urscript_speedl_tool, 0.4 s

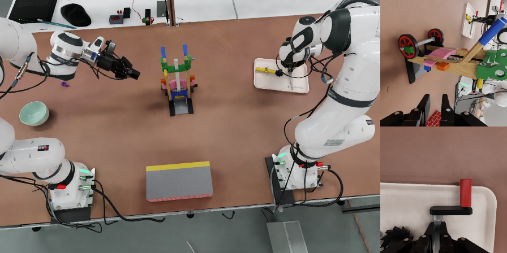R 571 1024 837, 20 98 3, 98 -20 -8, 11. L -263 828 652, 86 48 -17, 49 -87 6, 21. Camera 1050, -1 91 42, 100 1 0

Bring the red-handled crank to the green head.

speedl(in_tool([0.005, 0.013, -0.074, 0.00, 0.00, 0.00]), a=5) # right
rq_move(255) # right
speedl(in_tool([0.000, 0.000, 0.000, 0.00, 0.00, 0.00]), a=5) # left
rq_move(195) # left
